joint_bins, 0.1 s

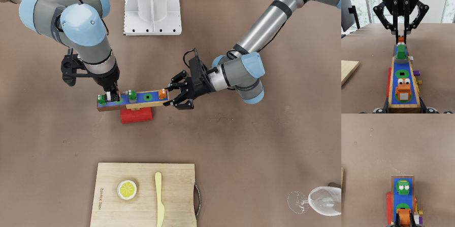R joints 39 -49 94 -97 117 -213, 495 -126 150, -1 3 -100, -100 -6 1, 18. L joints -36 -131 -55 -192 -119 -10, 484 37 98, 6 -86 -51, -100 -7 -1, 49. Camera 848 10 803, -39 5 -92, 5 100 4

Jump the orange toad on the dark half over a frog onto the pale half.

128 128 128 128 128 128 1 128 128 128 128 128 128 25
